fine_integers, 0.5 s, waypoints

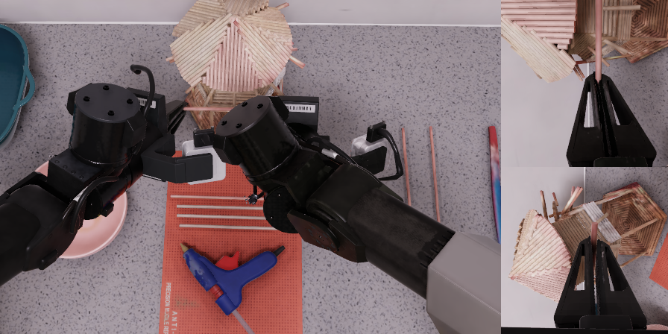R 423 -57 197, 76 -8 -64, -65 0 -76, 3. L 429 84 192, 70 -41 -59, -64 0 -76, 4. Camera 149 7 857, 30 -2 -95, 0 -100 2
42285,-5712,19699,-16929,17601,-8738,329,42876,8420,19211,-16156,19720,-12118,351

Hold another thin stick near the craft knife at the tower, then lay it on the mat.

39975,-5909,19679,-17128,17519,-8634,1996,41132,8524,18692,-16187,19799,-12064,0
